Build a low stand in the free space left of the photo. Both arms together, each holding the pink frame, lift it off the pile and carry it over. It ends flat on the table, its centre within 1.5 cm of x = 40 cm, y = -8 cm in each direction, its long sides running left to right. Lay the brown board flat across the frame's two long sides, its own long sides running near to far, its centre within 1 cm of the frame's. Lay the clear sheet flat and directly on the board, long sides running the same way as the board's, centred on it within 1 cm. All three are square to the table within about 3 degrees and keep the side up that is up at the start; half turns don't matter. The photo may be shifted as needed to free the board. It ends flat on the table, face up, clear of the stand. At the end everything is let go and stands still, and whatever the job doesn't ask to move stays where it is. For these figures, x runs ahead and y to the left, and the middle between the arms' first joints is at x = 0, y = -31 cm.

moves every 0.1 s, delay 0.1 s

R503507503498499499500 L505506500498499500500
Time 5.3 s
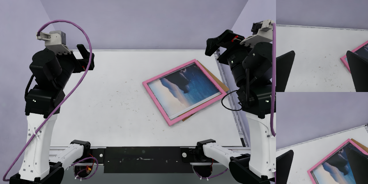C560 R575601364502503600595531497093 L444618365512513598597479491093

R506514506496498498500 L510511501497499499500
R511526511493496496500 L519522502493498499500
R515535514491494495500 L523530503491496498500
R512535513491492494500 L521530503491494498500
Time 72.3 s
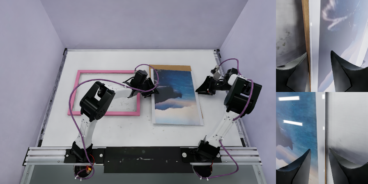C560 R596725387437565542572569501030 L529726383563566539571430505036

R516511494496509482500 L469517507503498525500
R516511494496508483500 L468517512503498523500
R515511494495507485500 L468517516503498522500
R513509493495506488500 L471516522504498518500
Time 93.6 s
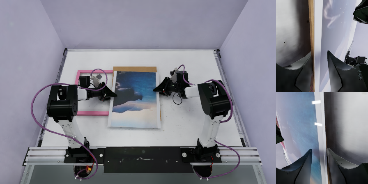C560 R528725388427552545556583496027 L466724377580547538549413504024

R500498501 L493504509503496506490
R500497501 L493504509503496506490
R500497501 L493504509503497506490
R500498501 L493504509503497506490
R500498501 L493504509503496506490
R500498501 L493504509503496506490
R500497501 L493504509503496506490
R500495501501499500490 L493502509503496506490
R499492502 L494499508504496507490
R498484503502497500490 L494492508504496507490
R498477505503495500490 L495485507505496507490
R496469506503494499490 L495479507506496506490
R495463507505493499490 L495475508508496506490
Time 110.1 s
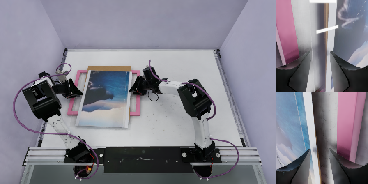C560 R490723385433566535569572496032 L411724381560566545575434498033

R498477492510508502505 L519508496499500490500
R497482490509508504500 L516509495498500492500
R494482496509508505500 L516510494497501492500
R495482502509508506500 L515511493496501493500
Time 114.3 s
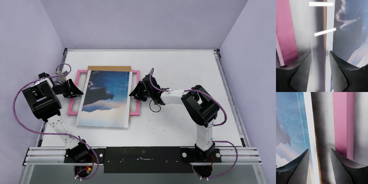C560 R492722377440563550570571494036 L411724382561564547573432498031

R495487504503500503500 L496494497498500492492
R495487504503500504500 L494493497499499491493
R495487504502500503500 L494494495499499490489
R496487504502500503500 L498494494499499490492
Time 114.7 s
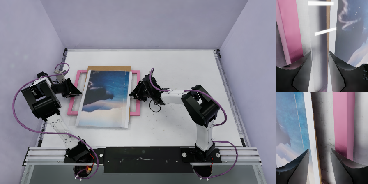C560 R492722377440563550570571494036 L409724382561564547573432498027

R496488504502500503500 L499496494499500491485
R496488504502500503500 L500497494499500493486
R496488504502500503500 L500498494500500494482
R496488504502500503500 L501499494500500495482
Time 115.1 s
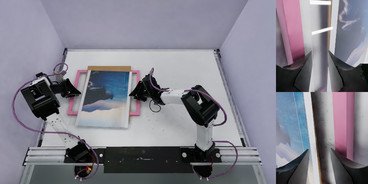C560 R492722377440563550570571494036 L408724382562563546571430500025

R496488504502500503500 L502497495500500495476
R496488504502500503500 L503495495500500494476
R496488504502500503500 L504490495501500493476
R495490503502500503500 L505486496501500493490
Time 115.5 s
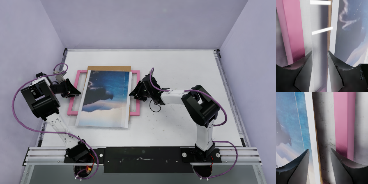C560 R492721377440562550569572494036 L408724382562563546571430500025

R496492503502500503500 L505484496502499492490
R496494503 L505482496502499492490
R497495503 L505482497502499492490
R496495503 L505482496502500492490
R496496502 L506483497502500492490
R496495502 L506483497502500492490
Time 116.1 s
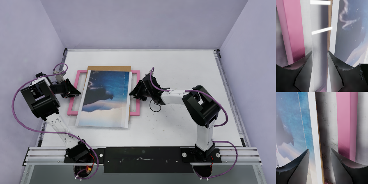C560 R492720377440562551569572494036 L408724382563563546571429500025

R497495503 L506483498502500492490
R497496503 L506483498502500492490
R497496503 L506483498502500492490
R496496502 L506483498502500492490
R497496502 L506483498503500492490
R497496502 L507483499503500493490
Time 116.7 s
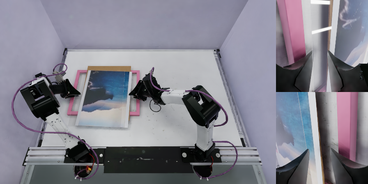C560 R492720378440561551569572494036 L407724381563563546571429502024

R497496503 L508485501503500493490
R497496502 L509485502503501494490
R497496502 L509485502503501494490
R497496502 L509485502503501494490
R497496502 L509485502503500494490
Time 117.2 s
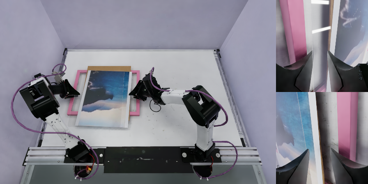C560 R492720378440561551569572494036 L407724380563563546570429502024

R497496502 L509485502503500494490
R497496502 L509486502503500494490
R498497502 L509486502503500494490
R498498501 L509486502503500494490
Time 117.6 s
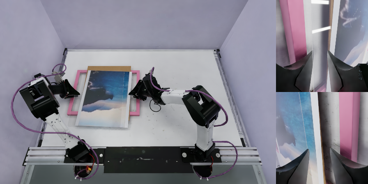C560 R491719378439560552568573495036 L407724380563563546570429502024

L509486502503500494490
L509486502503500494490
L509486502503500494490
L508486502503500494490
L507487502503500495490
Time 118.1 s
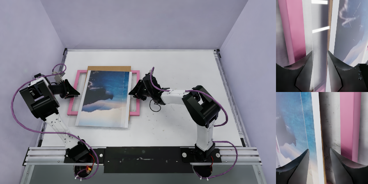C560 R491719378439560552568573495036 L407723380563562546570428502023

L506489502503500496490
L504492502502500497490
L504493503502500497490
L503493503502500498490
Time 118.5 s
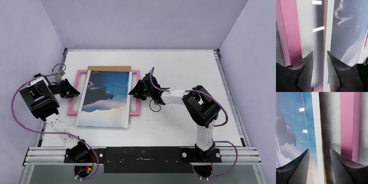C560 R491719378439560552568573495036 L408722380565561546568427501022

L503493503502500498490
L503493503
L503494504
L503494506
L504494511
R499500500 L504493516502499498490
L504494521502499498490
L503495524502498498490
R499502500 L504498526502498498490
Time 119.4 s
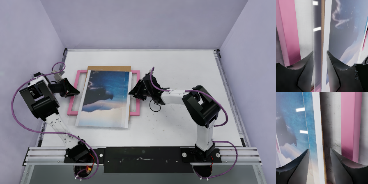C560 R491719378439560552568574495036 L408720382565560547568427501021

R498504500 L504502526501497498490
R497509499 L503505526501497498505
R495514499 L502507527501497498500
R495520498499500499494 L501508524501497498500
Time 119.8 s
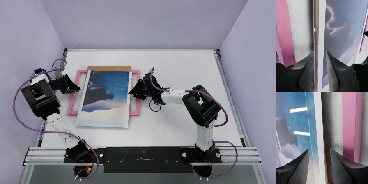C560 R490718379438558553567575496036 L409718387564560548568426501019

R496527497498500497494 L501509521500497498500
R501535495496500495494 L501508516
R505538494495501493500 L501508513
R506533494495501494500 L501509511
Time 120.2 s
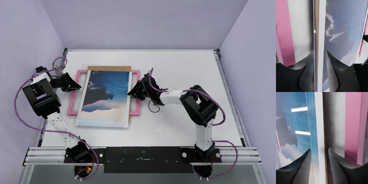C560 R489721378438559552567574496030 L409718390564559549568426501019

R507531494495501493500 L501509510
R508531493495501493500 L501509510
R508530493495501493500 L501509510
R507526494496501494500 L501509509
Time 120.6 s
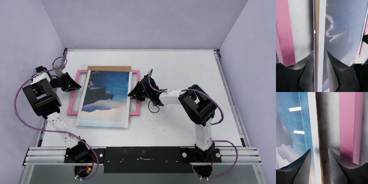C560 R489723378438560551568574496030 L409718390563559549568426502019

R506522495497501495500 L501509509
R505520496497501496500 L501509509
R504518497498501496500 L502509509
R503515498498501497500 L501509509
R503515498498501497500 L501508508
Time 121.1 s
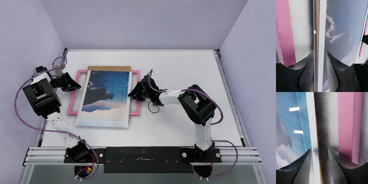C560 R489723378438560551568574496030 L409718391564559550567426502019

R503515498498501497500 L501506507
R503515498498501497500 L501505506
R503516498498501497500 L501506506
R503515498498501497500 L501506505
R503514498499501497500 L501506505
R504514497498501497500 L501506505
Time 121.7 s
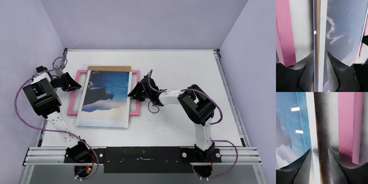C560 R489724378438560551567574496029 L409719391564559550567426502019

R504514497498501496500 L501506505
R504514497498501496500 L501506505
R504514497498501496500 L501505505
R505514497498501496500 L501504503
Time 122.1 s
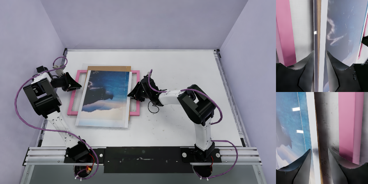C560 R489724378438559551567574496029 L409719392564558550566425502019

R505514498498501497500 L500503501
R505514498498501496500
R505514498498501496500
R505514498498501496500
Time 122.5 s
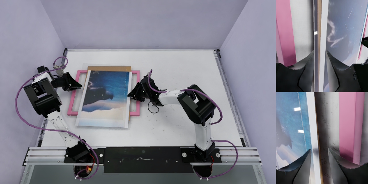C560 R489724378438559551567574496029 L410720393564558550566425502019

R505513498498501497500
R505514498498501496500
R505513498498501497500
R505513498498501496500
R505513498498501496500
R505513498498501496500
R505513498498501496500
R505513498498501496500
R505513498498501496500
R506513497498501497500
R506512497498501497500
R506512497498501497500
R507512497498501496500
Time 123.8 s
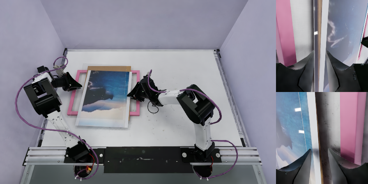C560 R488724378438559552567574496029 L409720393564558550566425502019

R507512496498501496500
R509516495497500495500
R511521493495500494500
R515529489493500491500
R520538485491501488500
R525543484490501485500
R531548484488502483500
R535549484488503481500
R539550484488504481500
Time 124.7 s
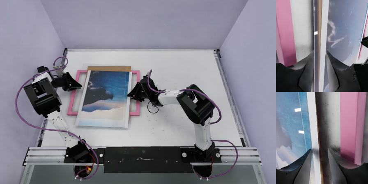C560 R488724378438559552567574496028 L409720393564558550566425502019

R539549483488503481494
R541548482488503481494
R542547482488503482493
R544546482488503482495
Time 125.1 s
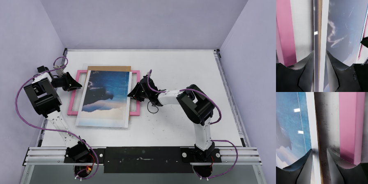C560 R488724378439560552568574495024 L410720393564558550566425502019

R546546481488503482494
R549546481488503482500
R550546481488503482494
R552545481488503482495
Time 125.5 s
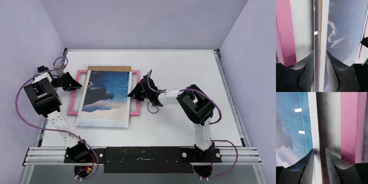C560 R488724378438559552567574496019 L410720393564558550566425502019

R549544481488503482491
R546542482488503483493
R542540483488502484491
R539538484488502485495
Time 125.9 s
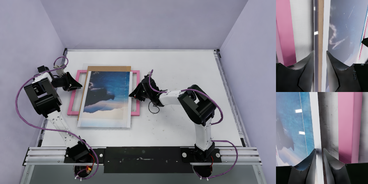C560 R489723379438558553567574497012 L410720393564558550566425502020

R533528487491502488489
R527518490493501491489
R520504493495500495490
R512489497498500499490
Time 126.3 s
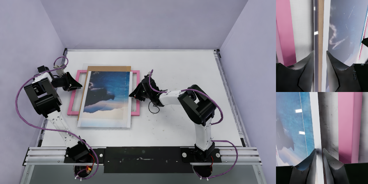C560 R490723379438558553567574497011 L410720393564558550566425502020

R510483498499499500490
R507479498500499502490
R507479499
R507480499
R507481499
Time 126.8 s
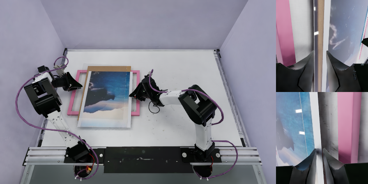C560 R490723378438559553567574496011 L410720393564558550566425503020

R507481499
R507481499
R507481499
R507481499
R506482499
R504485500
R501490501 L499500502
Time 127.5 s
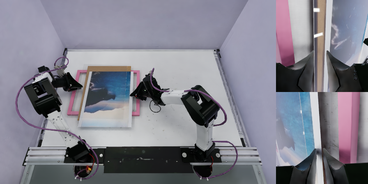C560 R492719378438559552567574496010 L411720392565558549565424503020

R500495501 L498499503
R498498502 L498499503
R498498501 L498499503
R498498501 L498499503
R498498501 L498500503
R498498501 L498499503
R498498501 L498500503
R498498502 L498499503
R498498501 L498499503
R498498501 L498499503
R498499501 L498499503
R498498502 L498500503
R498498502 L498499503
R498498502 L498499503
R498498502 L498499503
R506498501 L498499503
R513499501 L498500503
R527499501501499500491 L498499503
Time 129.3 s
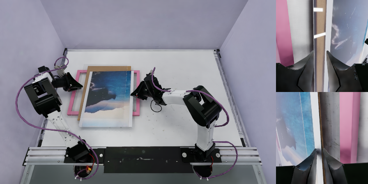C560 R493718378437558552566575496010 L411720392565558549565424503020

R538499502 L498499503
R538500502 L499499502
R541502501 L499499502
R541505500500498498492 L499499502
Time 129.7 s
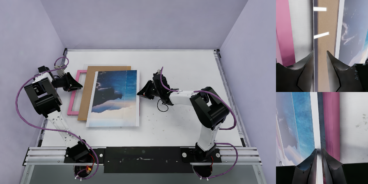C560 R505717379437557552565576497009 L410720392564559549567425502021

R541507498499497498492 L499498501
R544508498499497497492 L500498501
R545509496498497497492 L501498500
R544511494497497496493 L501497500
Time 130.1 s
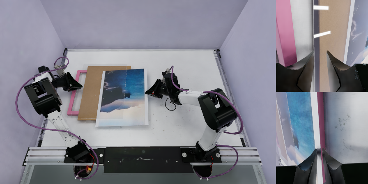C560 R518715380435555553564577499008 L410721393563559549568426501021

R545513492497497496493 L502497500
R545515491496497496493 L502497500
R544517489495496496493 L502496500
R545517489494496495494 L503496500499500497500
